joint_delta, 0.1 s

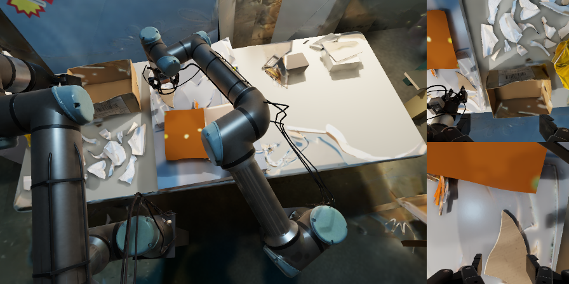R joints 121 -29 34 -93 -90 15, 662 253 106, -3 -2 -100, -28 96 -1, 60. L joints 99 -114 104 -109 -95 7, 408 473 478, 49 -1 -87, 0 100 -1, 88. Camera -32 53 1023, 40 -1 -92, -5 -100 -2

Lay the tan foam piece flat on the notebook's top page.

R500507495496503493527
